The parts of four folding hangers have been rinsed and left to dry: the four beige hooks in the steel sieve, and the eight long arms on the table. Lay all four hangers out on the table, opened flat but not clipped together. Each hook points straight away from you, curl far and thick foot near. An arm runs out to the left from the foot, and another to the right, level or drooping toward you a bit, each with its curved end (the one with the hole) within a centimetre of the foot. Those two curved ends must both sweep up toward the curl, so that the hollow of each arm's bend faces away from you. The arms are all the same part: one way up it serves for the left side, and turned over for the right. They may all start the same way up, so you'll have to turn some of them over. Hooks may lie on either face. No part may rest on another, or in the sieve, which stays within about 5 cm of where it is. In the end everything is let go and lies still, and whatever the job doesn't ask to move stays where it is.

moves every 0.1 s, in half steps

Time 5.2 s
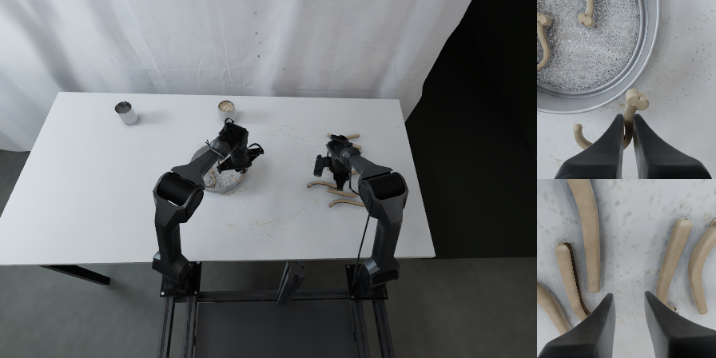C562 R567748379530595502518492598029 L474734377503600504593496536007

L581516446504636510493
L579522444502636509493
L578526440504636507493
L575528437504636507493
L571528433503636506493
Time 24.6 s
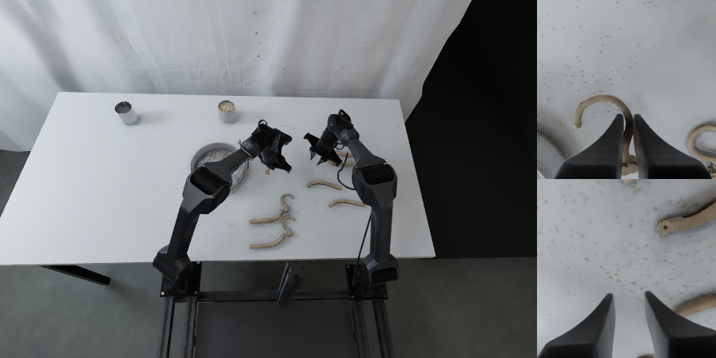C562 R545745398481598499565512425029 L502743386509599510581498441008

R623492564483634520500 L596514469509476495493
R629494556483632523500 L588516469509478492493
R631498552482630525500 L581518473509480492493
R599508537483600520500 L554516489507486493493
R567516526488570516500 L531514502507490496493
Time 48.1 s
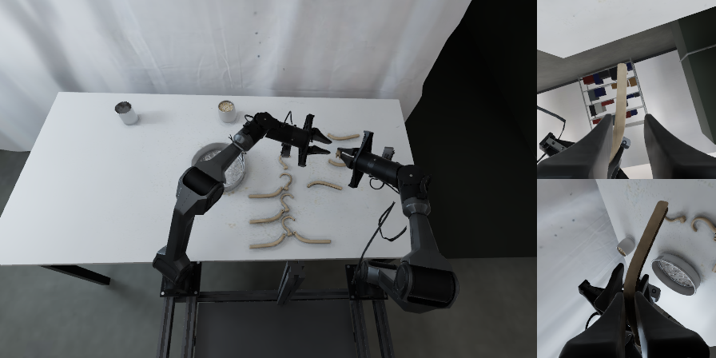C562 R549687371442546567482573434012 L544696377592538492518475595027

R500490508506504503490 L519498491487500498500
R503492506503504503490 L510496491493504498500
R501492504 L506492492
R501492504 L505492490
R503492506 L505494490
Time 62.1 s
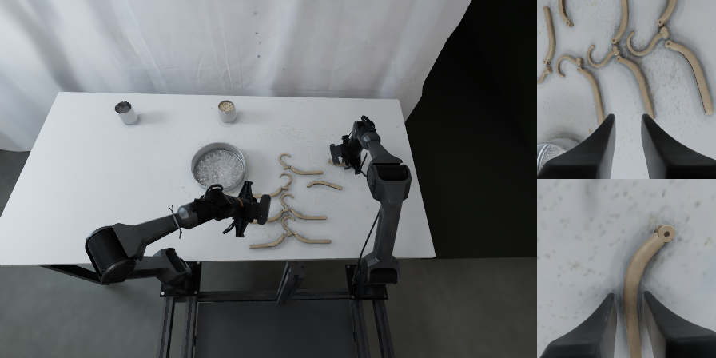C562 R574755397500600500481500598027 L486723337537589528484536408022

R499512490
R498512491
R498512491
R498512491
R498512491497500500477
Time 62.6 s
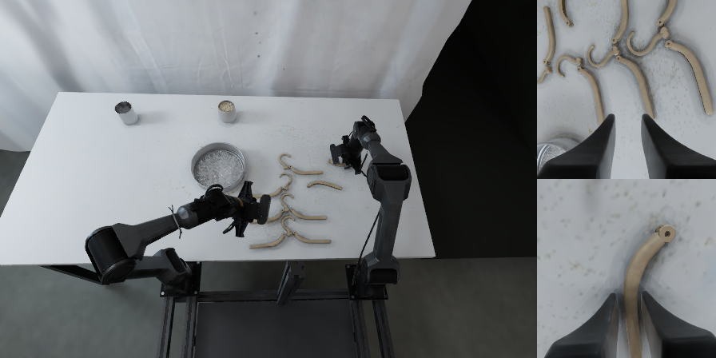C562 R574755397500600500481500598018 L486723337537589528484536408022

R499510493497502500477
R499484499500500500489
R497456506501500499489
R462434488503504500489
R429414472503510500490
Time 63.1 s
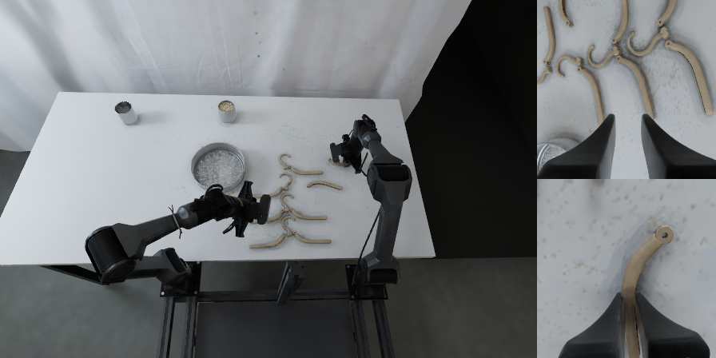C562 R572752397499600500483500598012 L486723337537589528484536408022

R394428445503514500490
R372452424500516500490
R372482406499518501490
R379494402501520501490
R390498397504520502490
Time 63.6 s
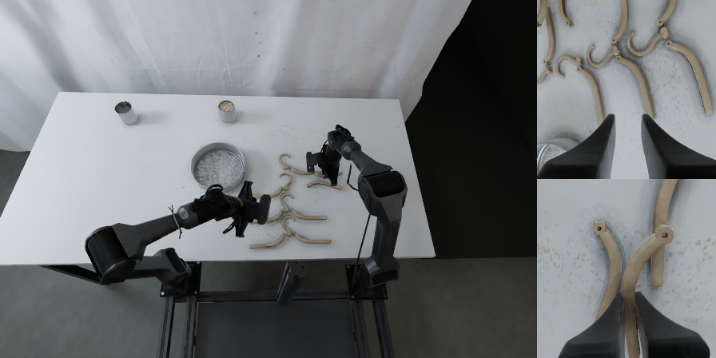C562 R550747381500600498492502600012 L486723337537589528484536408022

R400498393504522502490
R425496414504518502490
R448492437504514502490
R466500469504508502490
R478508490504504502490
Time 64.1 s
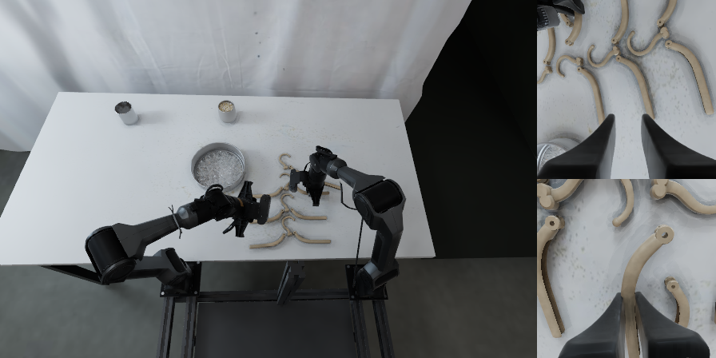C562 R536750363501600497503503600012 L486723337537589528484536408022

R484504501
R489500502
R494496500
R494496500
R496494498
R496494498
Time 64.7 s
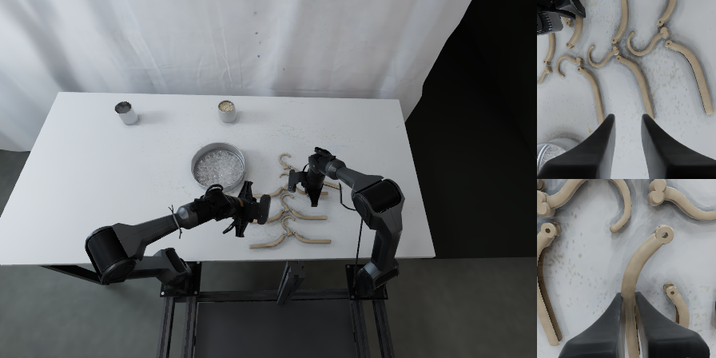C562 R535751363500600499503501600012 L486723337537589528484536408022

R496494498
R497496500
R499496501
R500496500
R500496500
R499496501
R499496501
R500496503
R500496503
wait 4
R493518501
R483534502
R486532499
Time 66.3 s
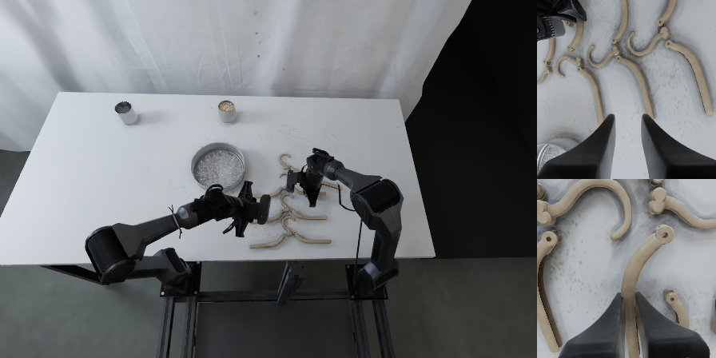C562 R533751363500600500503500600012 L486723336537589528484536408022

R493526498
R500516497
R502514496
R502514496
R502512496
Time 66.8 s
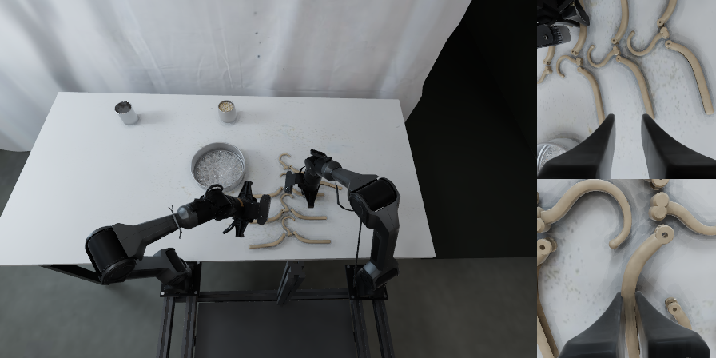C562 R532753364500600500503500600012 L486723336537589528484536408022

R502508496
R500504497
R500502497500500500514
R500500497500500500511
R501474501500500500508
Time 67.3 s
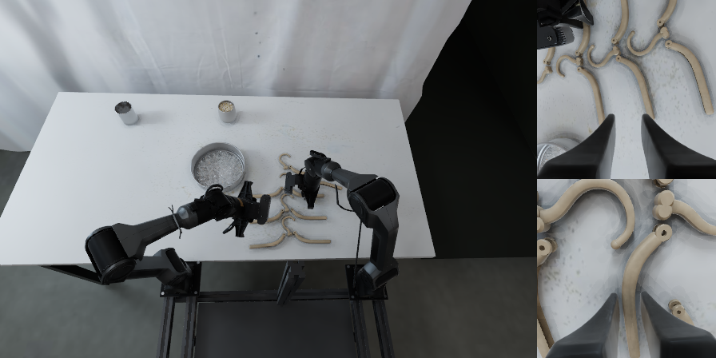C562 R532754363500600499503501600022 L486723336537589528485536408022

R504446504
R545442543501512489500
R587448581500524476500
R601476584500526473507
R597504566497524473507
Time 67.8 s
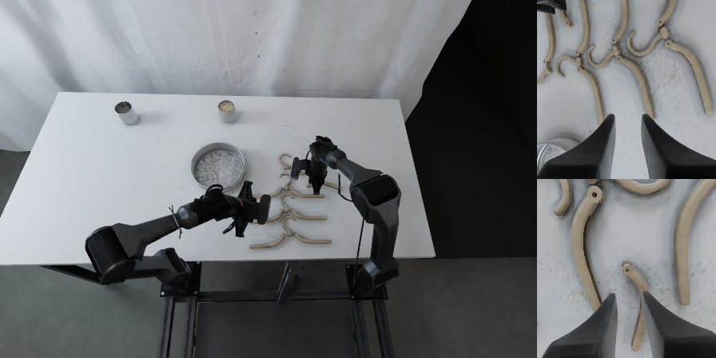C562 R542748374509600499514499599027 L486723336537589528485536408022

R562510533495514483500
R532504514498506491500
R515496505
R510494505
R510494505
R510492505
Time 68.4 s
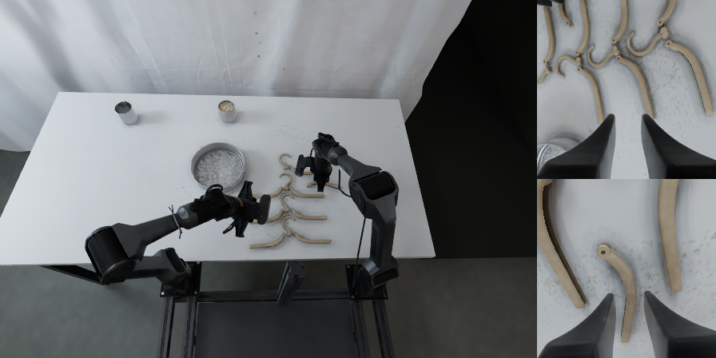C562 R546749377514599497517500598029 L486723336537589528485536408022

R510494505
R506494503
R504496502
hold
hold
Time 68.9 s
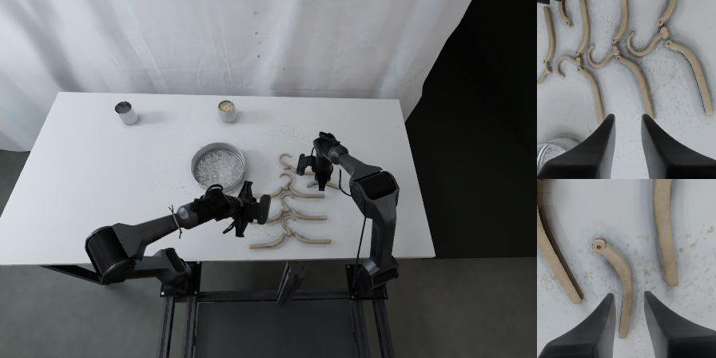C562 R548749377515599497518500598029 L486723336537589528485536408022

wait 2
R499520499
R500542497
R499550499
R497550497
R497534497501498501494
R497520497501498501493
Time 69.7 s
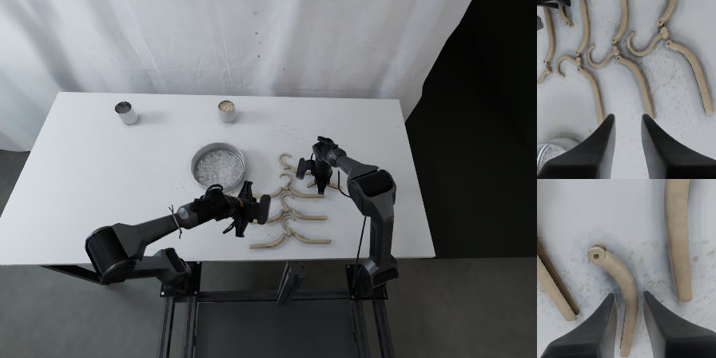C562 R548755376515599497518500598025 L486723336537589528484536408022

R496512498
R496510498
R496510498
R496510498
R496510498500500500478
R496510498500500500478
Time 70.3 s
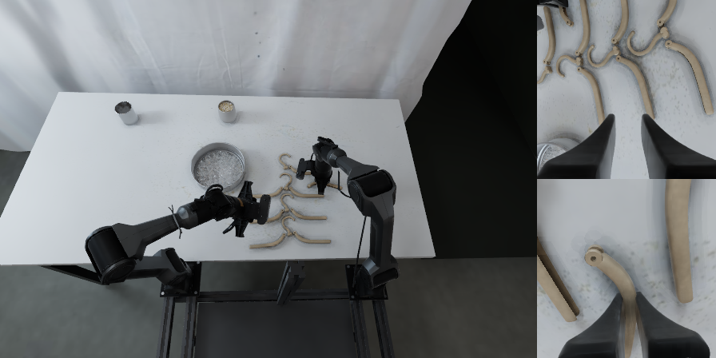C562 R548755376515599497518500598012 L486723336537589528484536408022

R497480503500500500489
R498452504500502500489
R471428516507540505489
R446408524514580509490
R423428532519616515490
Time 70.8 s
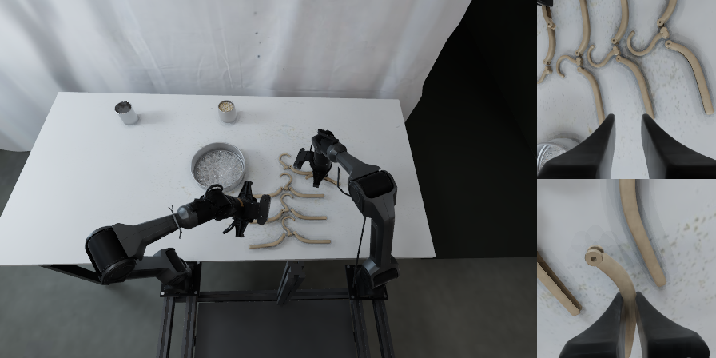C562 R544746381513599499542495591012 L486723336537589528485536408022

R409454528520630519490
R403478524514636522490
R403494521510638523490
R404500514503638524490
R405498511502636526490
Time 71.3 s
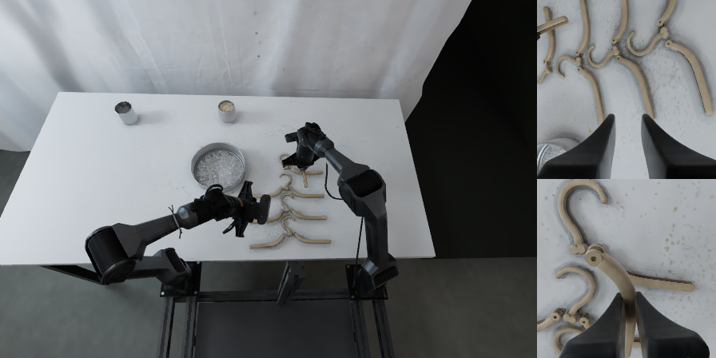C562 R526743387501600505598498518012 L486723336537589528485536408022

R403496507496636525490
R404496504493636525490
R402496497489636526490
R403498491484636528490
R402500487480634526490
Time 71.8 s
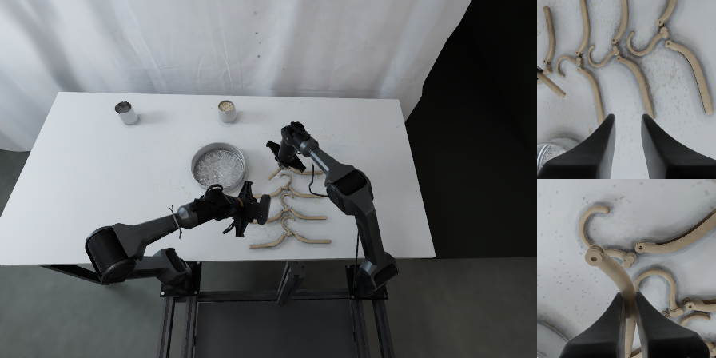C562 R508743389490599506570511430012 L486723336537589528485536408022

R402502484476632527490
R422512482476600519490
R443522482480570513490
R471528486486534505490
R492530488489516499490
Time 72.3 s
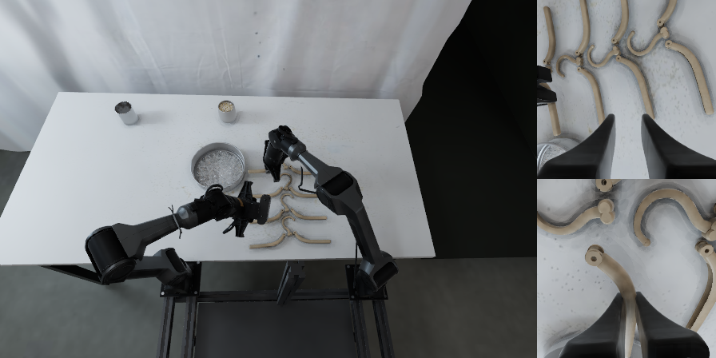C562 R496748387484599502519505402012 L486723336537589528485536408022

R497518494493504501490
R494506497
R493496498
R494494500
R494494500
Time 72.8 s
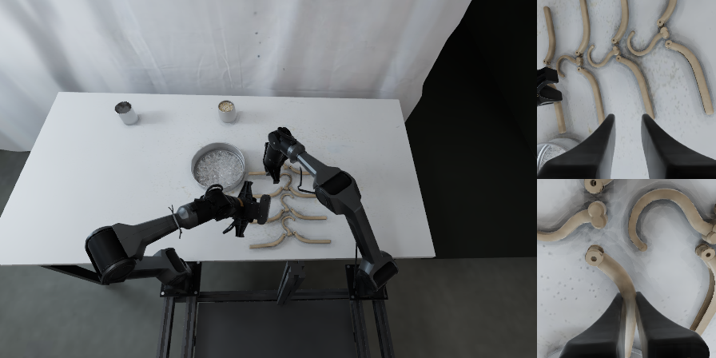C562 R496750386484599500518503402012 L486723336537589528485536408022

R494494500
R497496500
R499498499
hold
hold
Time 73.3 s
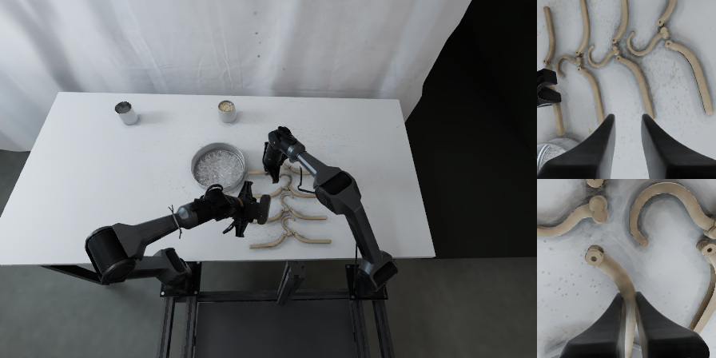C562 R496750386483599500518503402012 L486723336537589528485536408022

hold
R510518499
R517538501
R514534501
R507522505
R500510503
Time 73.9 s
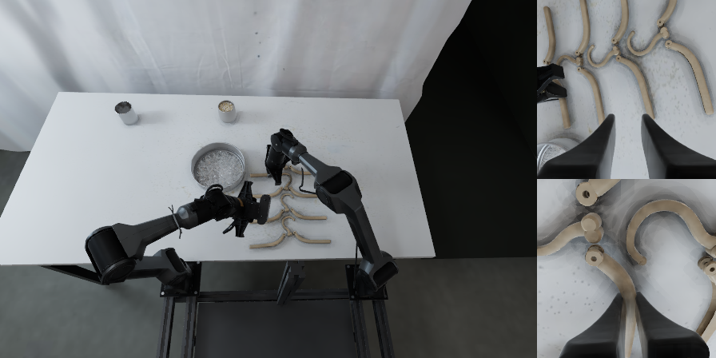C562 R498754386484599498519501402012 L486723336537589528485536408022

R499504501
R500504500
R500506500
hold
hold
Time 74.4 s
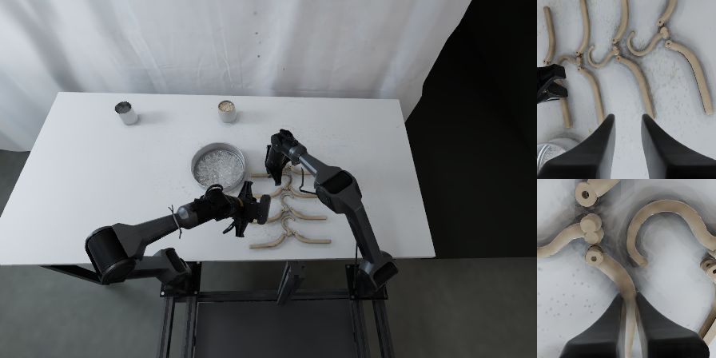C562 R498754386484599499518502402012 L486723336537589528485536408022

R500500500500500500514
R500500500500500500511
R500476500503502500508
R497454500
R511408488510500502500
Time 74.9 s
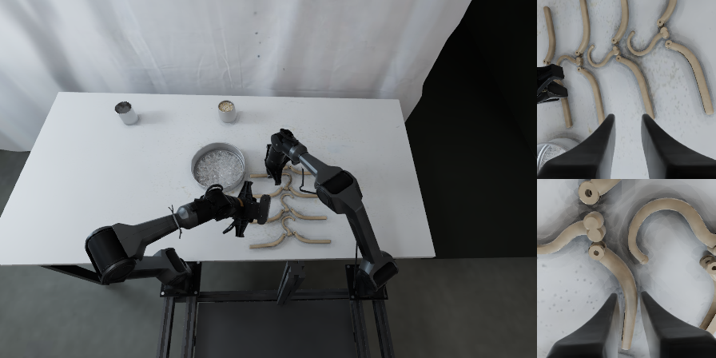C562 R498752386483598500518503402022 L486723336537589528485536408022

R522364477515500502500
R545350454521498500500
R564358437523496495500
R577386422523494493540
R583402416524494491540
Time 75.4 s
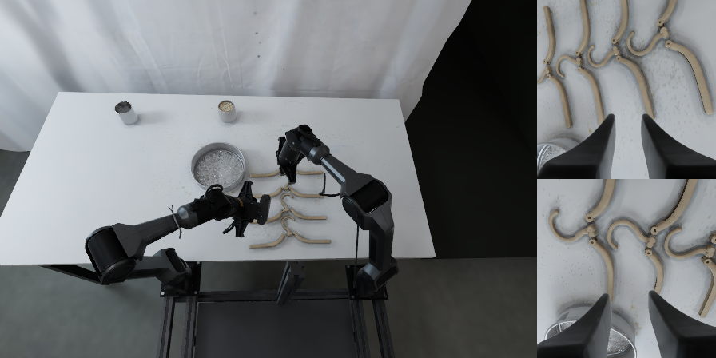C562 R509724375483598512520515403047 L486723336537589528485536408022

R566430432522494494533
R551450449519496497514
R527472476513498496505
R512486489509498498500
R501492499
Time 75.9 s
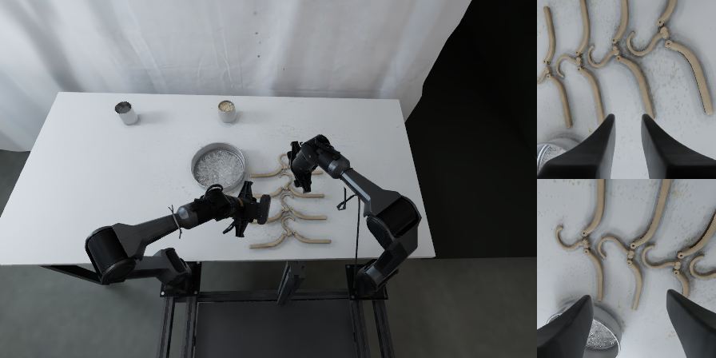C562 R517717366484597520522523405070 L486723336537589528485536408022

R500494500
R499492501
R499492501
R500494500
R500494500
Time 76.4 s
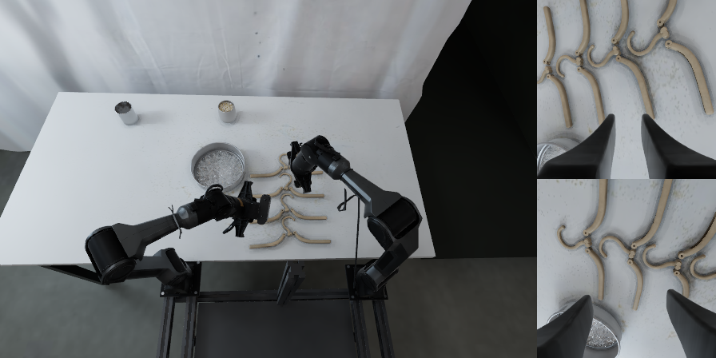C562 R517716366485597521522524406070 L486723336537589528485536408022

R500496500
hold
hold
hold
hold
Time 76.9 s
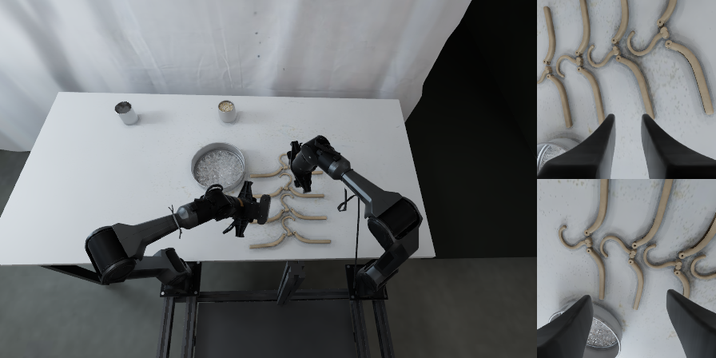C562 R517716366485596522522525406070 L486723336537589528485536408022

hold
hold
hold
hold
hold
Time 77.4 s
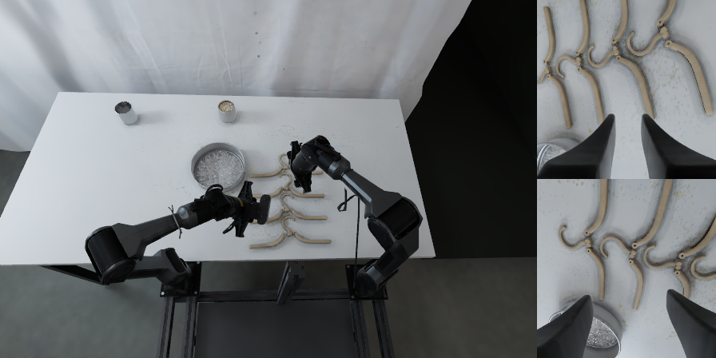C562 R517716366485596522522525406070 L486723336537589528485536408022

hold
hold
hold
hold
hold
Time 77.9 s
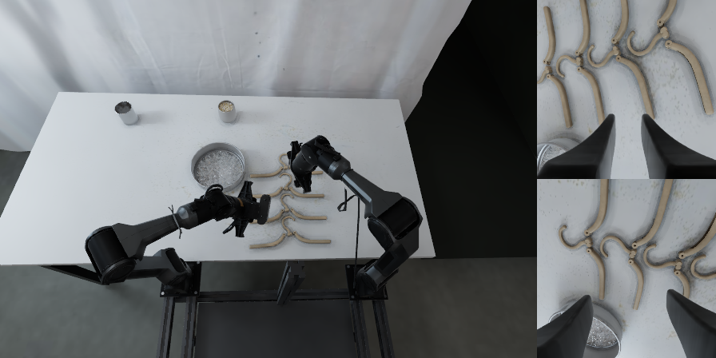C562 R517716366485596522522525406070 L486723336537589528485536408022

done
